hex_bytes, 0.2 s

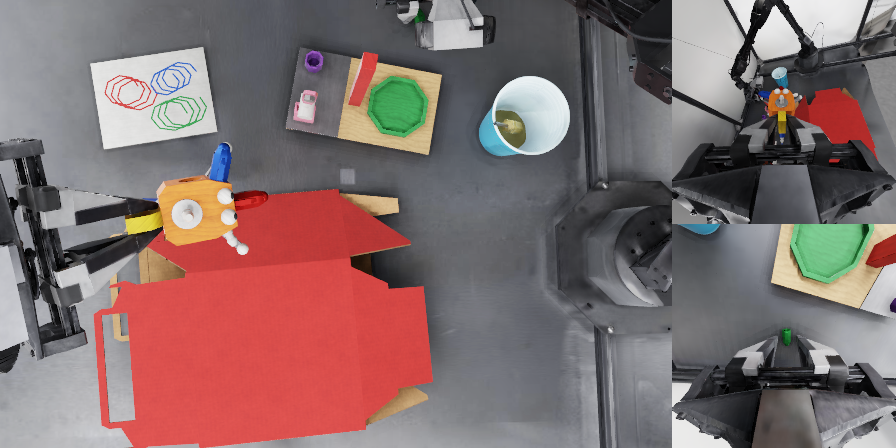R 173 851 332, 1 99 -14, -99 -1 -12, 31. L -115 512 32, 81 51 28, 14 29 -95, 12. Camera 867, 7 100 6, 100 -7 0

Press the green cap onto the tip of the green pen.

800800800800800800826800800800800800800FFF
